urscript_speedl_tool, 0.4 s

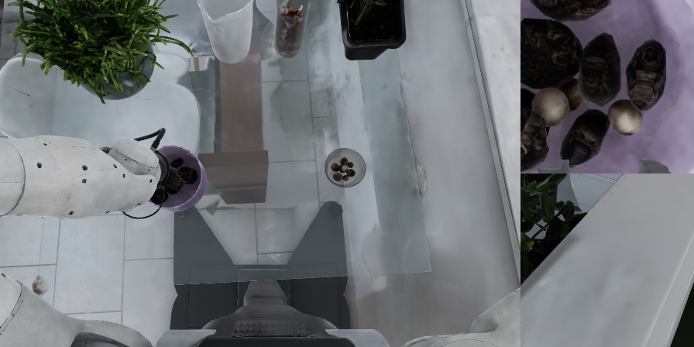R 514 446 404, -41 56 72, 87 -1 49, 79. L -231 754 191, -8 95 29, -86 -21 46, 29. Camera 855, 0 97 22, 100 0 0

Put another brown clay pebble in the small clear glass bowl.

speedl(in_tool([0.000, 0.000, 0.000, 0.00, 0.00, 0.00]), a=5) # right
rq_move(0) # right
speedl(in_tool([0.011, 0.017, 0.001, -0.01, 0.00, 0.03]), a=5) # left
rq_move(160) # left
